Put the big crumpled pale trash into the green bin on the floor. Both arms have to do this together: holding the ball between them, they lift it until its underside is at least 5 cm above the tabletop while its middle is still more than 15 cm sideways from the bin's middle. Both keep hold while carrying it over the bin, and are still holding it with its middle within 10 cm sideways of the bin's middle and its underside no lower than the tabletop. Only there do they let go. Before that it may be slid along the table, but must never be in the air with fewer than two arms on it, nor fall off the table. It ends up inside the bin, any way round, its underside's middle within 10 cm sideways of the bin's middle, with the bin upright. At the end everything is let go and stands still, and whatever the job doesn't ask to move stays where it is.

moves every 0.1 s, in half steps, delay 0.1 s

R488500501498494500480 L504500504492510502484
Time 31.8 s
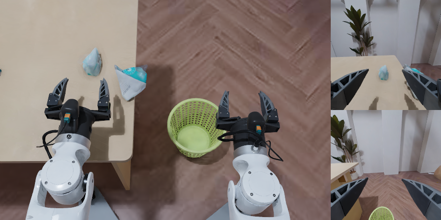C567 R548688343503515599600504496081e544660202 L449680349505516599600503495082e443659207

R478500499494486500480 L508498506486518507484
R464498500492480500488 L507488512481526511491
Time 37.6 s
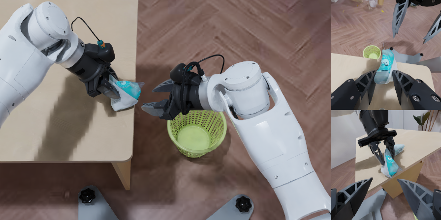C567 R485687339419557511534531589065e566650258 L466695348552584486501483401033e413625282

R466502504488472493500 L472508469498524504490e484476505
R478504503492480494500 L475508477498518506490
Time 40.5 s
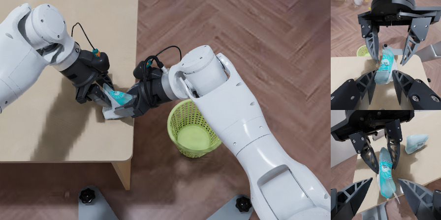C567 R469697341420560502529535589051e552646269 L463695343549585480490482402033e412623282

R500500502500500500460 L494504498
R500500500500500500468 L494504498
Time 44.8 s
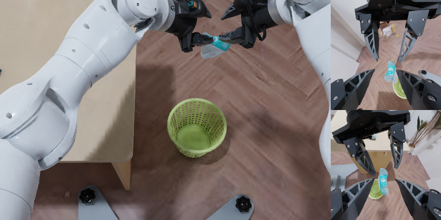C567 R535671381440575528519479596067e573617284 L527672382572564528506534406068e446619294

L502498500
L504496500
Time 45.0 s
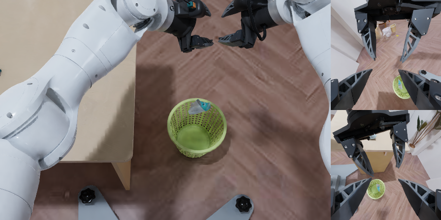C567 R535671381440575528519479596069e573617284 L527672382572564527506533406069e446619294

L504496498
hold
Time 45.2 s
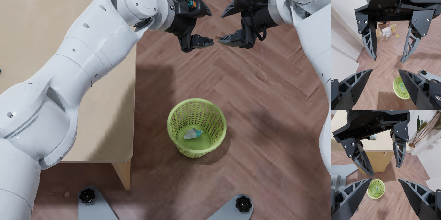C567 R535671381440575528519479596069e573617284 L528671382572563527506533406069e446619294

R508478496 L490480497
R514456493 L480458495
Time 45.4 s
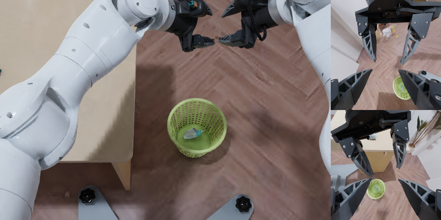C567 R536668381440575527519480596069e575617283 L526669382572564527506533406069e444619294

R518426493 L478428493
R518406495 L481412491
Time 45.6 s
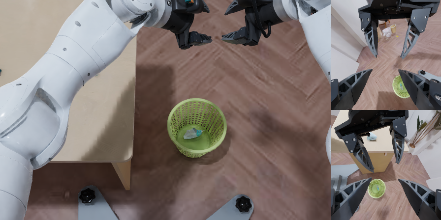C567 R537663380440576527519481596069e577616283 L524664381572564527507532406069e440618294

R512436499 L492438496
R504476502 L498478500
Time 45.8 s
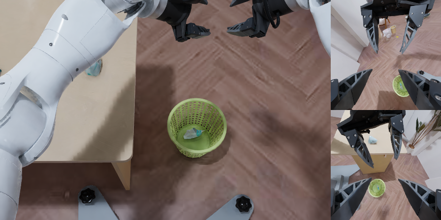C567 R538655380440575528519479596069e578614282 L523656381572563527506533406069e437617294

hold
hold
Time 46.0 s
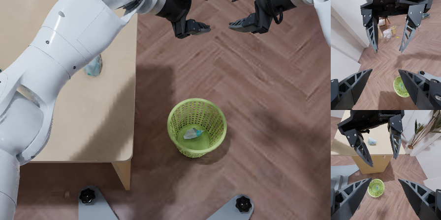C567 R538655380440575528519479596069e579613282 L523656381572563527506533406069e437617294

hold
hold
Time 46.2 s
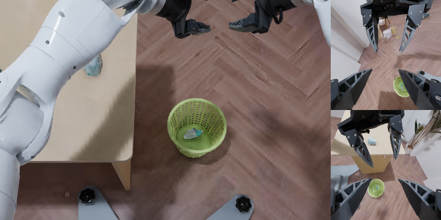C567 R538655380440575528519479596069e579613282 L523656381572563527506533406069e437617294

hold
hold
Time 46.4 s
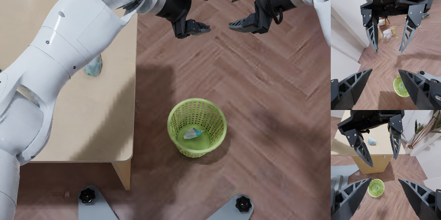C567 R538655380440575528519479596069e579613282 L523656381572563527506533406069e437617294

hold
hold
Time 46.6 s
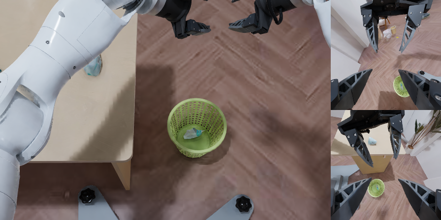C567 R538655380440575528519479596069e579614282 L523656381572563527506533406069e437617294

hold
hold
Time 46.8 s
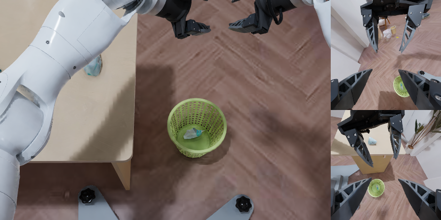C567 R538655380440575528519479596069e579614282 L523656381572563527506533406069e437617294

hold
hold
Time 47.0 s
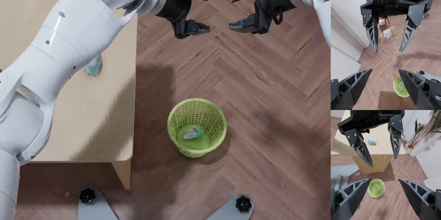C567 R538655380440575528519479596069e579614282 L523656381572563527506533406069e437617294

done
